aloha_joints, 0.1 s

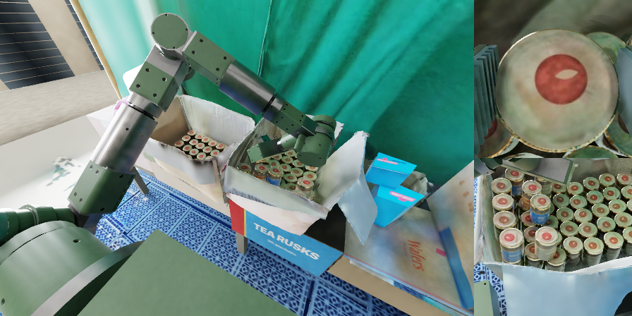R joints 45 40 -12 -99 145 56 -26, 478 -191 485, 23 80 -55, 96 -28 0, 86. L joints -39 99 31 -94 -108 94 -138, 565 183 200, 31 60 -74, 82 -56 -11, 47. Torso joints 566. Base. Head 29 40. Camera 131 30 583, 67 37 -65, 46 -89 -3
[-0.674, 1.721, 0.536, -1.641, -1.887, 1.634, -2.413, 0.55, 0.790, 0.695, -0.215, -1.729, 2.538, 0.973, -0.462, 1.00, 0.566, 0.000, 0.000, 0.000, 0.499, 0.700]

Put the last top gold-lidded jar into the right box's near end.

[-0.669, 1.721, 0.540, -1.643, -1.884, 1.630, -2.418, 0.02, 0.790, 0.695, -0.215, -1.729, 2.538, 0.973, -0.462, 1.00, 0.566, 0.000, 0.000, 0.000, 0.499, 0.698]
